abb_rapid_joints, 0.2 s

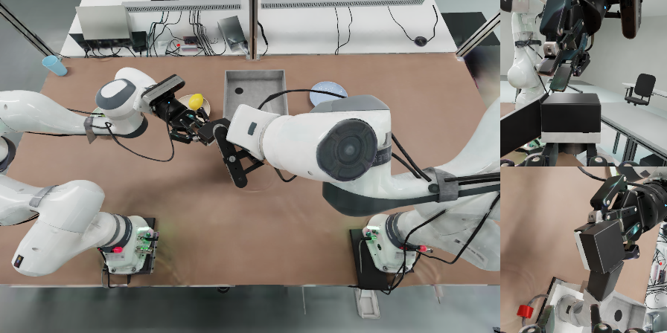R joints -55 17 137 -119 -49 127 -13, 210 49 457, 49 38 -78, 71 35 61, 32. L joints -114 -76 80 -147 -21 131 88, 233 146 404, -62 -78 -1, -77 61 18, 25. Camera -54 20 937, 35 1 -94, -1 -100 -1
T_ROB_R: MoveAbsJ [-54.7,17.4,136.8,-119.3,-49.5,126.6,-13.1], vmax, fine, tool0;
T_ROB_R: g_MoveTo 32.2;
T_ROB_L: MoveAbsJ [-113.6,-75.6,79.8,-146.9,-21.3,131.0,87.6], vmax, fine, tool0;
T_ROB_L: g_MoveTo 25.1;

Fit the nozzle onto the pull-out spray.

T_ROB_R: g_MoveTo 32.4;
T_ROB_L: MoveAbsJ [-114.3,-75.8,80.1,-146.1,-21.4,130.7,87.8], vmax, fine, tool0;
T_ROB_L: g_MoveTo 0.2;
